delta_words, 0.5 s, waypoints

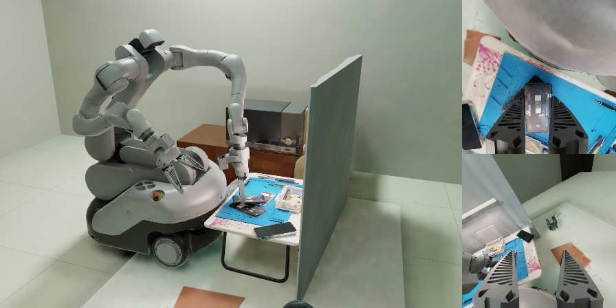R -149 650 1468, 70 65 -28, -60 34 -72, 119. L 51 825 1689, 7 100 0, -5 0 100, 70. Camera 867, 0 34 94, 100 0 0

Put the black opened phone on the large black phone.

L left 10 down 15 near 27 cw 13 close 11
